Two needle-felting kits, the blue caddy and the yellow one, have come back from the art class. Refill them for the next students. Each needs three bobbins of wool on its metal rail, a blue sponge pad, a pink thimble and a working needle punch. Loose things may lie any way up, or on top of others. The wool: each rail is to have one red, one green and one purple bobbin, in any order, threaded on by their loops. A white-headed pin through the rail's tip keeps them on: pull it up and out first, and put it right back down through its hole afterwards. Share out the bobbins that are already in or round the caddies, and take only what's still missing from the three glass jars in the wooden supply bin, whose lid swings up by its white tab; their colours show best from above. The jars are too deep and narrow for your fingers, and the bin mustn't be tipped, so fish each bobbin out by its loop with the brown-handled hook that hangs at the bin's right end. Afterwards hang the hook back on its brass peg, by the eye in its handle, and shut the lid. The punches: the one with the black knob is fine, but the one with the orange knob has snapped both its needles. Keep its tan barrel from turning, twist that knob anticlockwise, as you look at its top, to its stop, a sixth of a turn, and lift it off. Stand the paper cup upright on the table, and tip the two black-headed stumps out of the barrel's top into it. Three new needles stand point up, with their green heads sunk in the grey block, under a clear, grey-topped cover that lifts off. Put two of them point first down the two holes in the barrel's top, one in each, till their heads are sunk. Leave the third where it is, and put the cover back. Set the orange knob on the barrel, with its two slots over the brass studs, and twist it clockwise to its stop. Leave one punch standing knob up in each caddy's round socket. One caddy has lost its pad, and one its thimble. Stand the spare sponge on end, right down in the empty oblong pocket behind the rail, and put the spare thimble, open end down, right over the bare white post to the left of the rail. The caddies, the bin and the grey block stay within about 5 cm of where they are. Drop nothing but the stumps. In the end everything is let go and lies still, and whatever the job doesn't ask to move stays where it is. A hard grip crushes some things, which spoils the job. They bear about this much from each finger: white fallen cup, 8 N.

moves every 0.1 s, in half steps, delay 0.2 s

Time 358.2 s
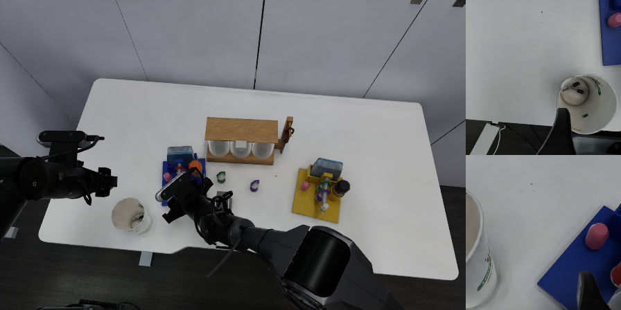C565 R460687312446563555572501569038 L426644301501595532600498502056

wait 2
R502506498
R506510497496502500500
R506510497
R504508496
R504506496
R504504496
R504504498
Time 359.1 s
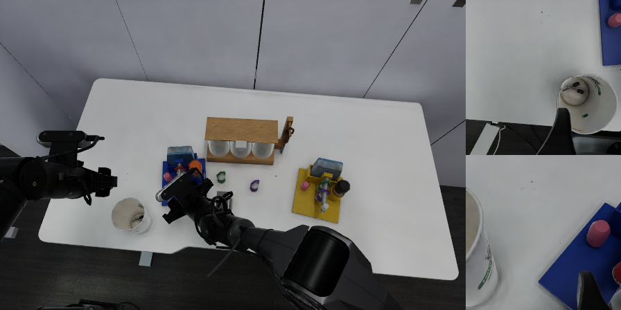C565 R460688312446564555573502569038 L426644301501595532600498502056

R504506496
R504504496
R504504496
R504504498
R504506498
R504506496
R504504496
R504504496
R504504498
R504504496
R504504496
R504504496
R504504498
R504504498
R504504498
R502504496
R502504496
R504504496
R504504498
R504504498
R504504498
R504504498
R504504496500500498494
R502504496500498498494
R504504498498500498488
R504504498498500498488
R504504498500500498488
R502502498500500500488
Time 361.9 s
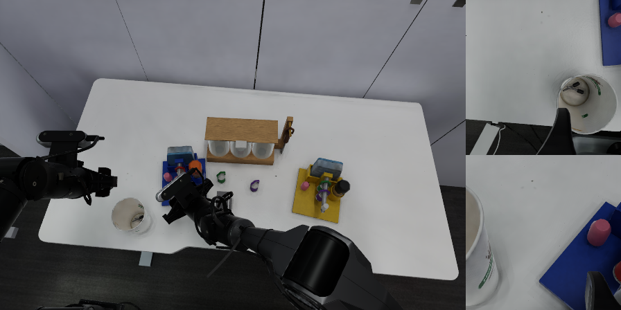C565 R460688312446564555572502569025 L426644301501595532600498502056

R502502500500500500490
R502502500500500500492
R502502500500500500493
R502502500500500500495
R502502498500500500495
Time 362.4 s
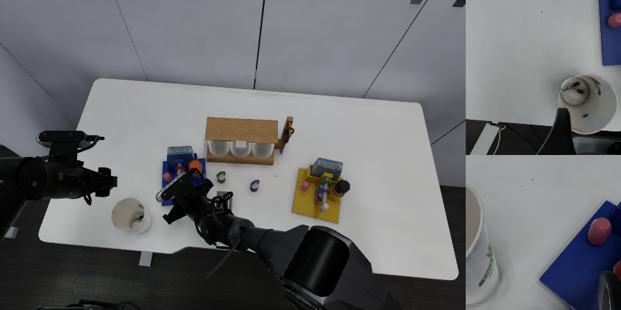C565 R460688312446564554572502569013 L426644301501595532600498502056

R502502498500500500504
hold
R504502500
hold
hold
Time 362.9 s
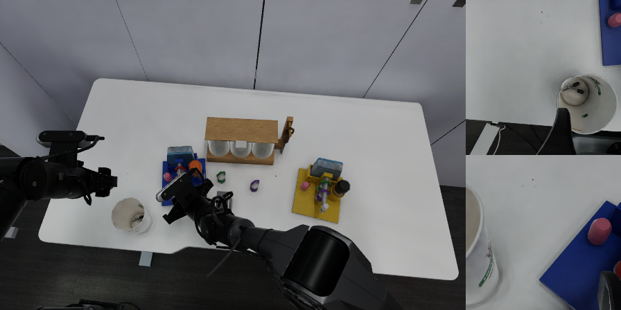C565 R460688312446564554572502569013 L426644301501595532600498502056

hold
hold
hold
R502492498
R502482498
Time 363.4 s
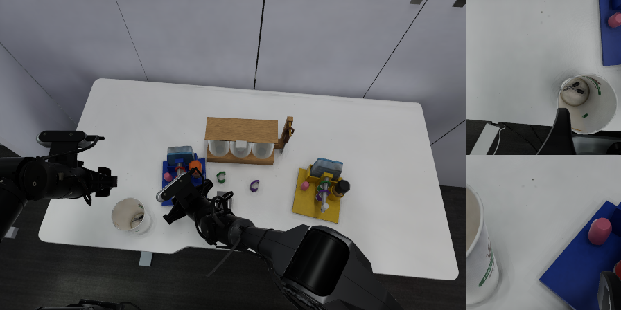C565 R460688312446564554572502569013 L426644301501595532600498502056

R500468498
R500456498
R512440495
R526432494500502500500
R547438488500504498500
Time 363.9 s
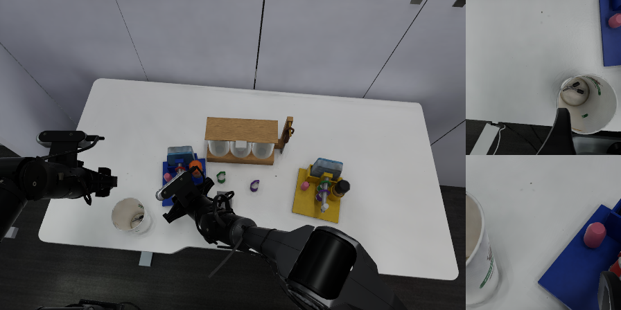C565 R461685312447565555573502568013 L426644301501595532600498502056

R563448482500506500500
R567460484500506500500
R569460488502508502500 L525508514503504494500
R570456492502508504500 L551516530509508487500
R570454492504510504500 L568522540513510483500
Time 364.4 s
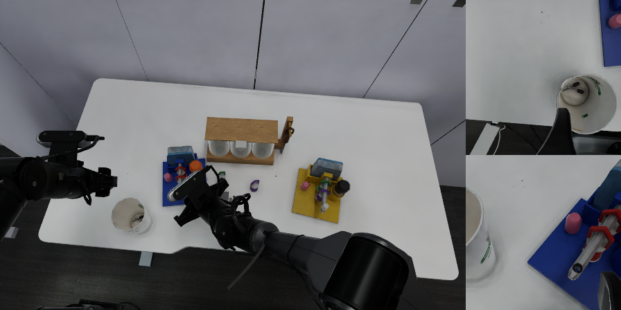C565 R471675307449566555574502567012 L426645301501595532600498502056

R570452492504510504500 L576526541512510481500
R572452492504510504500 L580528539512508481500
R570454492504508504500 L577528535512508481500
R572456492504508504500 L579530533514504481495
R571456490504510502500 L579530533514504481495
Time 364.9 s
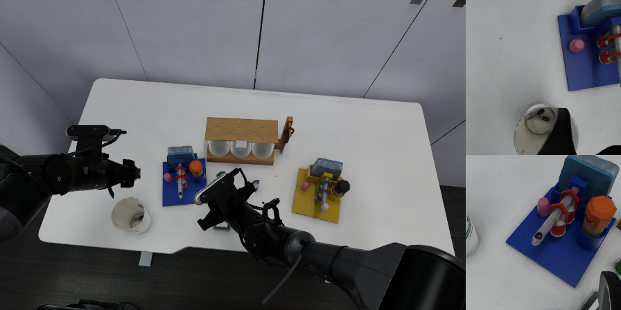C565 R487668304452566558578502562012 L439649309514591539599487496056

R569456490504510502500 L577530531514502483500
R546468498504508502500 L577534527517498484500
R522480504 L577540525517494484500
R507488507 L572540522517492486500
R503490506 L554532517513492489495
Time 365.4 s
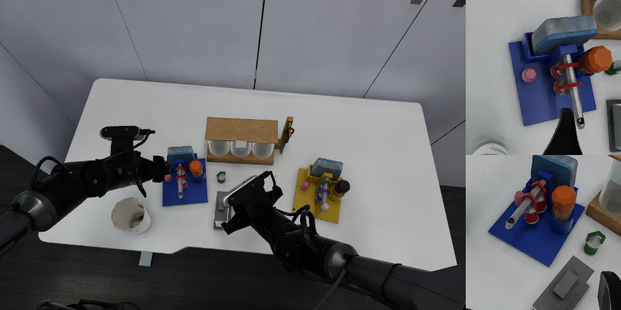C565 R499661301455566560581502558012 L455656315525585547597476492052

R501488506 L539524511511492493495
R501488508 L531536505512488499500
R501488508 L528552501516484505500
R499490506 L509560493520480518500
R499490506 L489558487522478526500
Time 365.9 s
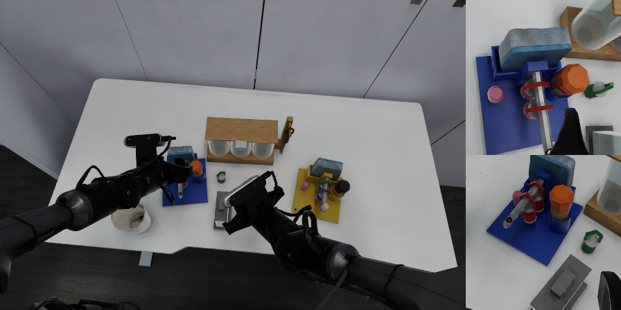C565 R500661301455566561581502558012 L465664318526578556596471496048

R499488508 L474558484525478532500
R499490506 L472558484525480532500
R499490506 L481540490518486522500
R499488506 L485532491515492515495
R501490506 L489530491511496509495
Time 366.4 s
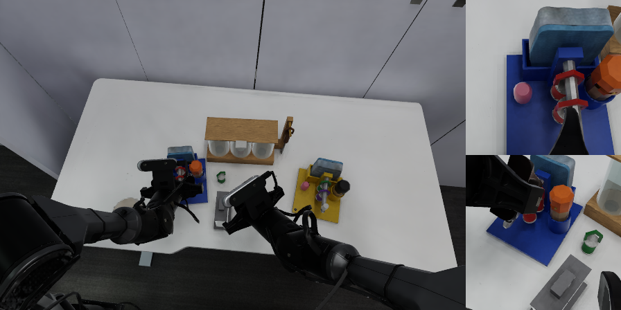C565 R500661301455566561581502558012 L463677316503572569599490505048

R499490506 L493532491509498507500
R499488506 L497528492509500505500
R499490506 L499522494506502503500
R499490506 L499518494506502503500
R499488506 L499516494504502504500
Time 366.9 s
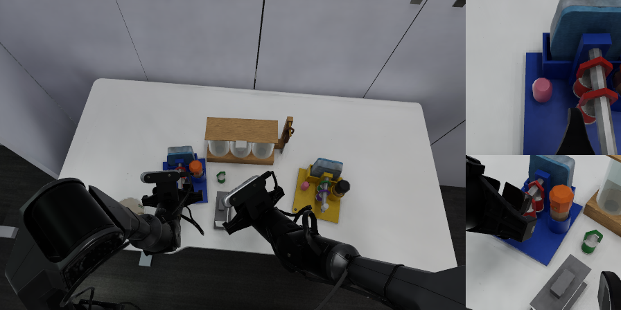C565 R500661301455566561582502558012 L461684315495567574599497509043

R499488506 L501514492504502504500
R499488506 L501514492504502504500
R499490506 L501512494
R499490506 L502506496
R499490506 L504500496
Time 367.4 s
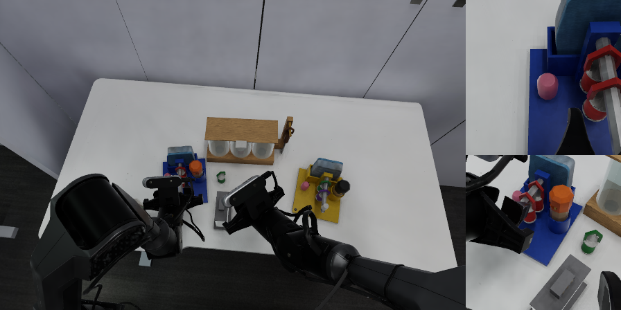C565 R500661301455566561582502558013 L460688314493565576600499510043

R499492506 L504498498
R499492506 L504498498
R499492506 L504498498
R499492506 L504498496
R499492506 L504498496
R499492506 L504498498
R499492506 L504498498
R499492506 L504498498
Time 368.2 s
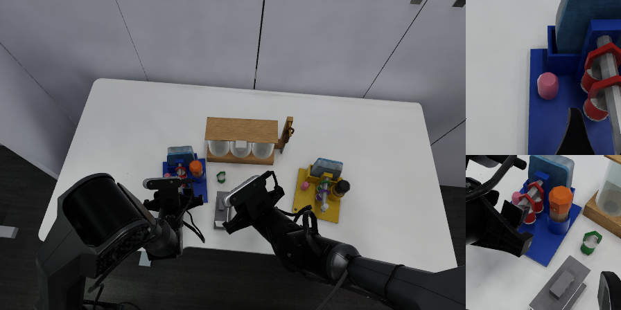C565 R500661301455566561582502558013 L460688314493564576600499509043

R498492504 L504498498
R498492504 L504498498
R498494504
R498496502
R498496502
R498496502
R498496502
R498496502
R498496502
R498496502
R498496502
R498496502
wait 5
